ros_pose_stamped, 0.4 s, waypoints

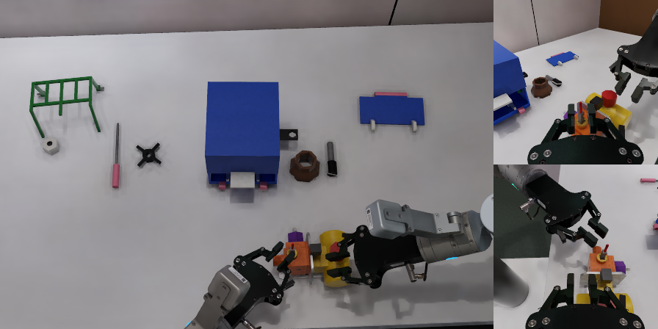R 400 -181 112, 2 85 -53, 100 -4 -2, 17. L 423 -104 107, 68 -73 -9, -73 -68 0, 15. Camera 114 -25 1039, 45 -4 -89, -9 -100 0
right_pose: {position: {x: 0.4003, y: -0.1808, z: 0.1116}, orientation: {x: -0.634, y: -0.602, z: -0.343, w: 0.344}}
right_gripper: {position: 0.0172}
left_pose: {position: {x: 0.4230, y: -0.1038, z: 0.1065}, orientation: {x: 0.677, y: -0.295, z: 0.619, w: 0.269}}
left_gripper: {position: 0.0155}

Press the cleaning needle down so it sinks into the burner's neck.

right_pose: {position: {x: 0.3962, y: -0.1834, z: 0.1053}, orientation: {x: -0.635, y: -0.602, z: -0.341, w: 0.343}}
right_gripper: {position: 0.0171}
left_pose: {position: {x: 0.4370, y: -0.1186, z: 0.1092}, orientation: {x: 0.675, y: -0.297, z: 0.619, w: 0.269}}
left_gripper: {position: 0.0163}
